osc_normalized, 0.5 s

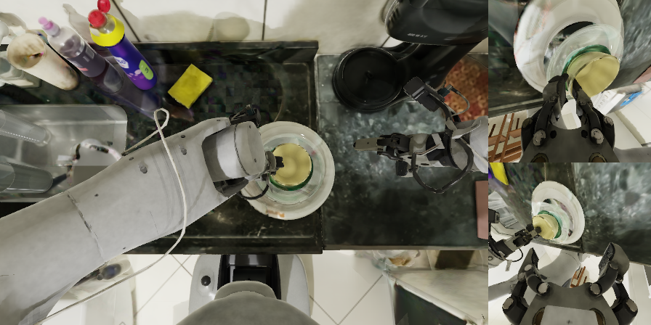R 398 -254 345, 10 46 -88, -20 -86 -47, 120. L 381 -46 263, 6 -33 -94, 16 -93 33, 6. Camera 294 0 857, 17 3 -99, 1 -100 -3

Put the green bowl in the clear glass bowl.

[0.000, 0.000, 0.000, 0.000, 0.000, 0.000, -1.00, -0.003, 0.001, -0.037, 0.003, 0.004, -0.001, 0.65]
